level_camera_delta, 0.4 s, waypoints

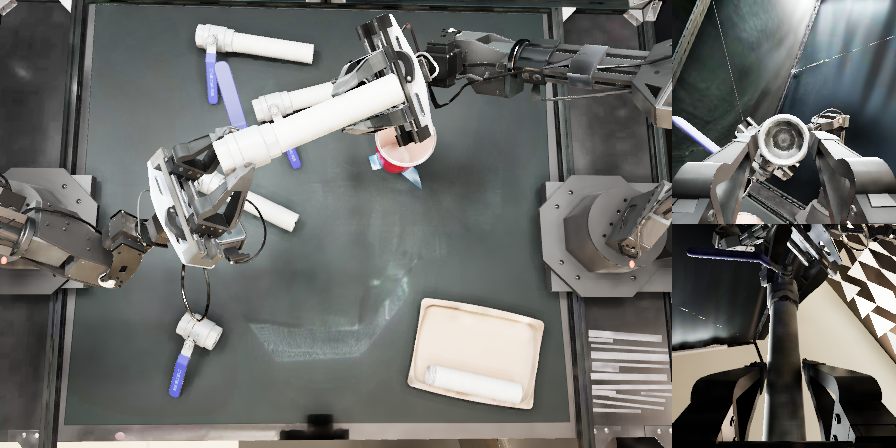R 29 518 203, -68 -49 -54, 39 38 -84, 32. L -84 519 154, 75 -42 51, 39 -35 -85, 43. Camera 863, 4 99 15, 100 -4 0

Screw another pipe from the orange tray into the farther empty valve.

R498507501497499506468 L499506501503500496457
